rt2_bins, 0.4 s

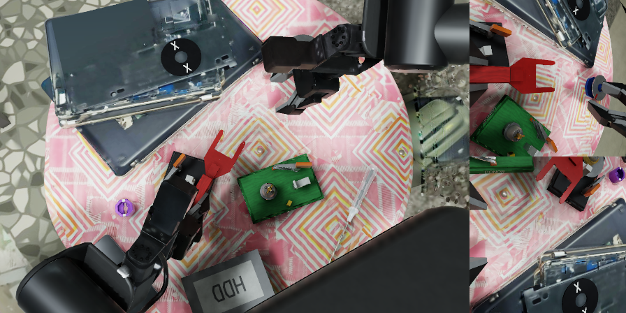R 376 -163 112, 15 45 -88, 95 -30 1, 52. L 272 60 111, 38 -56 -74, -82 -57 0, 20. Camera 153 42 910, 19 -9 -98, -44 -90 0

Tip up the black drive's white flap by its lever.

0 105 205 127 126 129 134 203 93 204 127 128 129 125 234
